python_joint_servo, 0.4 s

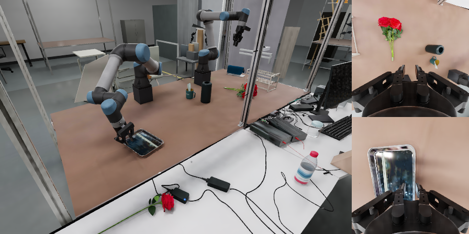R joints -226 -29 58 -105 -81 -59, 644 -826 87, -5 27 -96, 19 -94 -28, 28. L joints -182 -108 108 -91 -106 -4, 368 456 499, 1 -28 -96, 3 -96 28, 28. Camera 1535 -1110 777, -70 51 -51, 59 81 -1
right.servo_j([-3.949, -0.509, 1.016, -1.835, -1.420, -1.026])
right.gripper.move(0.028)
left.servo_j([-3.168, -1.879, 1.878, -1.585, -1.851, -0.063])
left.gripper.move(0.028)

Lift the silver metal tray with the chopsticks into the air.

right.servo_j([-3.964, -0.491, 1.001, -1.836, -1.422, -1.049])
